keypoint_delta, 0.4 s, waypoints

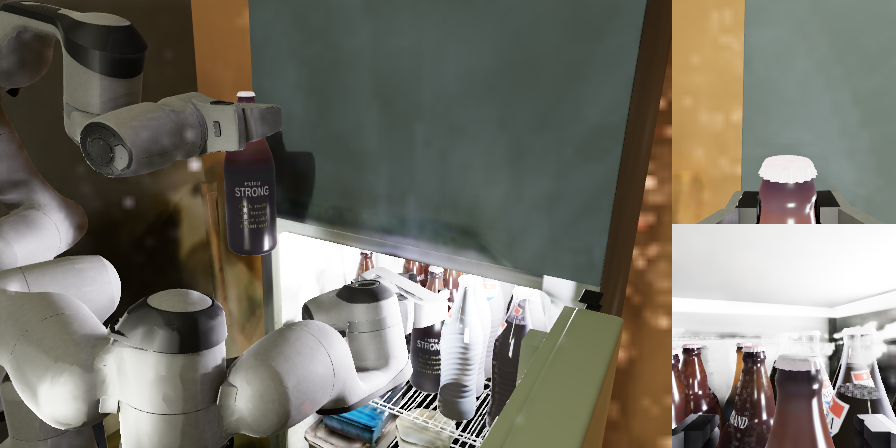R 184 453 1000, 82 0 57, 57 2 -82, 77. L -148 90 896, 48 -8 87, 88 0 -48, 29. Camera 684, 0 31 95, 100 0 0

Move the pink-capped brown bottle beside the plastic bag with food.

R500493499498503503503501495 L500500500475500514526500486
